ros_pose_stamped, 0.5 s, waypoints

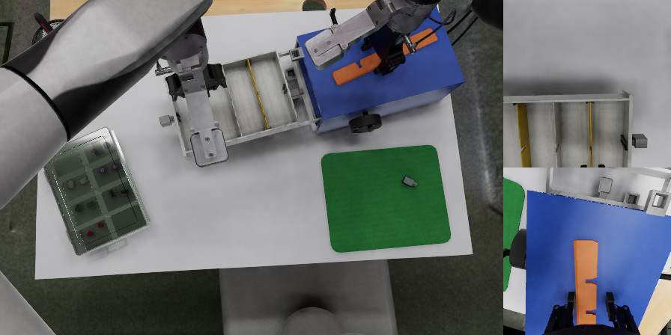R 507 -82 113, 0 2 -100, 93 37 1, 39. L 459 217 119, 0 0 -100, -21 98 0, 14. Camera 204 146 816, 17 -1 -98, -6 -100 0
right_pose: {position: {x: 0.5074, y: -0.0820, z: 0.1129}, orientation: {x: -0.562, y: -0.827, z: -0.009, w: 0.005}}
right_gripper: {position: 0.0386}
left_pose: {position: {x: 0.4592, y: 0.2173, z: 0.1188}, orientation: {x: 0.106, y: -0.994, z: 0.000, w: 0.001}}
left_gripper: {position: 0.0140}

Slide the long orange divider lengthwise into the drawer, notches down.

right_pose: {position: {x: 0.5074, y: -0.0819, z: 0.1120}, orientation: {x: -0.563, y: -0.826, z: -0.010, w: 0.005}}
right_gripper: {position: 0.0000}
left_pose: {position: {x: 0.4591, y: 0.2175, z: 0.1188}, orientation: {x: 0.106, y: -0.994, z: 0.000, w: 0.001}}
left_gripper: {position: 0.0142}
